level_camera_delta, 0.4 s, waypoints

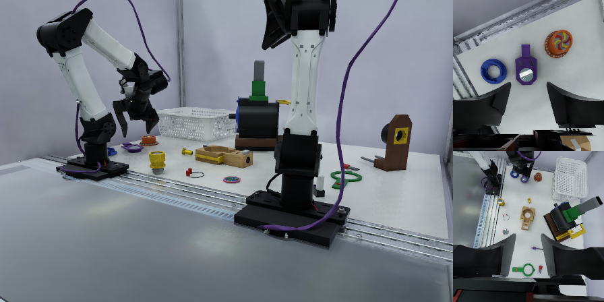R 119 -83 943, -75 48 45, 45 -12 88, 60. L -329 205 1159, -40 71 57, 80 -3 60, 84. Camera 284, 0 23 97, 100 0 0

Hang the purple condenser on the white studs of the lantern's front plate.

R500500500500500500501 L490517504499498501501
